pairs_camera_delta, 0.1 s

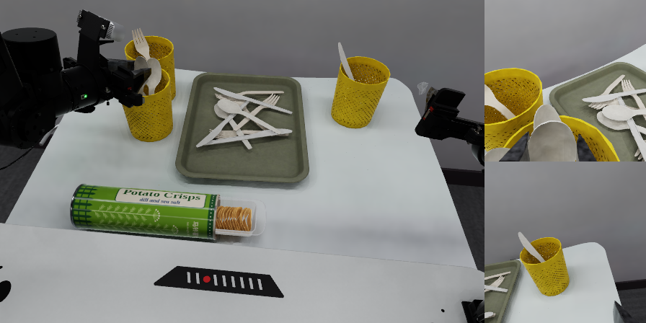R 286 -76 501, -1 -60 80, 97 19 16, 88. L -174 -154 648, 57 -41 71, 81 45 -38, 30. Camera 507, 3 -68 -73

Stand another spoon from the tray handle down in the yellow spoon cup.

R: position x=+0 y=+0 z=+0 | L: position x=+0 y=+1 z=+0 grip=+13
